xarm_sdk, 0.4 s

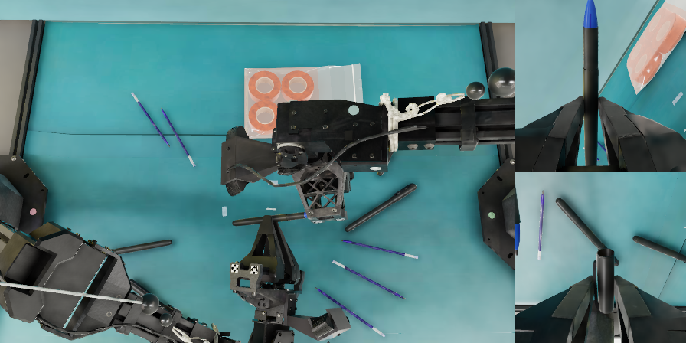R 31 -106 144, 2 -37 -93, 100 5 0, 12. L -32 -15 104, 99 -9 8, 3 -47 -88, 9. Camera -167 7 801, 30 0 -95, 1 -100 0
right.set_servo_cartesian([31.3, -105.6, 144.4, 179.9, 21.7, 92.7])
right.set_gripper_position(162)
left.set_servo_cartesian([-31.7, -14.6, 104.0, -84.8, -27.9, -97.4])
left.set_gripper_position(121)

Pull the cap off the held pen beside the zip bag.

right.set_servo_cartesian([99.7, -76.1, 57.8, 179.5, 1.2, 90.2])
right.set_gripper_position(0)
left.set_servo_cartesian([-31.7, -14.5, 103.9, -84.8, -27.9, -97.4])
left.set_gripper_position(0)
